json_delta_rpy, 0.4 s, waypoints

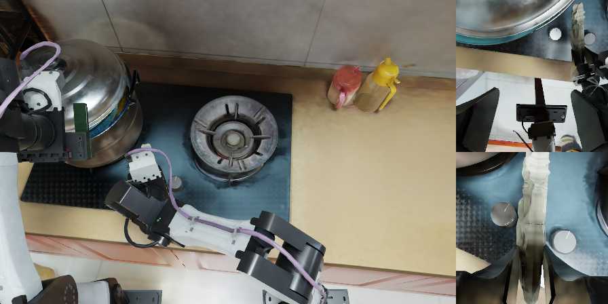R 282 151 96, 80 24 -55, 30 -95 2, 25. L 270 275 314, 48 -1 -88, 2 -100 2, 87. Camera -19 -36 895, 44 0 -90, 0 -100 0

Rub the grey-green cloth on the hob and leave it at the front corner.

{"right": {"position": {"x": -31.2, "y": 17.2, "z": -2.0}, "rotation": {"roll": -5.3, "pitch": -3.4, "yaw": 20.0}, "grip": 0.00}, "left": {"position": {"x": -0.1, "y": 0.0, "z": 0.1}}}
